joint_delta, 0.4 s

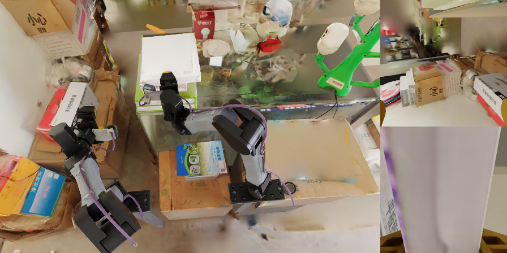R joints 49 113 63 50 47 -92, 427 48 218, 100 3 1, -1 2 100, 35. L joints 34 50 24 -2 39 108, 287 330 173, 92 -14 -36, -36 3 -93, 93. Camera -168 -7 896, 47 -2 -88, -8 -100 -2

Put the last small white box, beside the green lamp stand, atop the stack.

R517550548508540493465 L500500500500500500501
